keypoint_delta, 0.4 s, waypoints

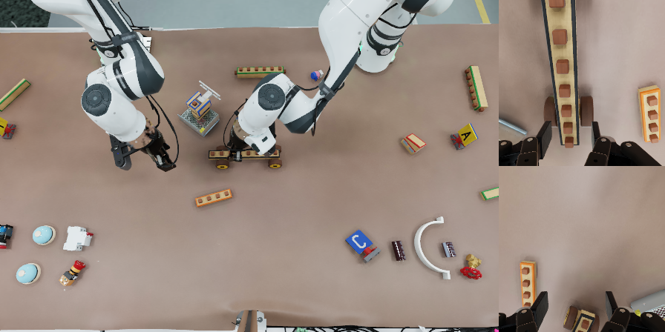R -272 878 360, 18 98 1, -38 5 92, 68. L -84 937 404, -36 93 0, 0 -1 -100, 48. Camera 1038, -2 94 35, 100 2 0

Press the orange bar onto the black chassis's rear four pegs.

R562540451492500501500500495 L590470507500501511500499501
